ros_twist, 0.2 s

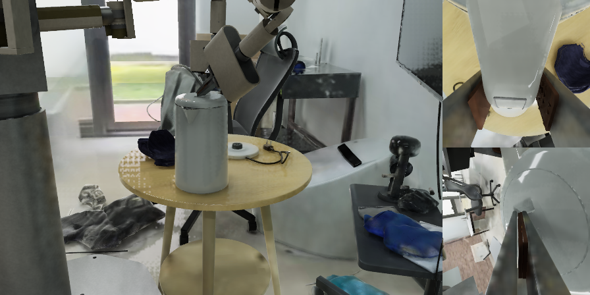R 444 -21 254, -22 76 -61, 16 -59 -79, 0. L 519 55 205, -6 -7 -100, -71 70 -1, 35. Camera 41 -900 435, 44 84 -32, 89 -46 1

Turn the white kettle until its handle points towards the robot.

right_twist: {linear: {x: 0.017, y: 0.001, z: 0.001}, angular: {x: 0.00, y: 0.00, z: 0.00}}
right_gripper: {position: 0.000}
left_twist: {linear: {x: -0.033, y: 0.040, z: -0.002}, angular: {x: 0.00, y: 0.00, z: 0.64}}
left_gripper: {position: 0.033}
